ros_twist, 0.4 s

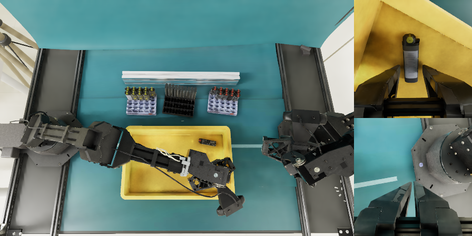R -37 -318 172, 49 -29 -82, -17 -96 24, 2. L -124 -92 16, 8 3 -100, -46 89 -1, 31. Camera -158 24 806, 29 -1 -96, 0 -100 1

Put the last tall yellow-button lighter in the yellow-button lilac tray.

right_twist: {linear: {x: 0.000, y: 0.000, z: 0.000}, angular: {x: 0.00, y: 0.00, z: 0.00}}
right_gripper: {position: 0.001}
left_twist: {linear: {x: -0.003, y: 0.000, z: 0.002}, angular: {x: 0.00, y: 0.00, z: 0.00}}
left_gripper: {position: 0.032}
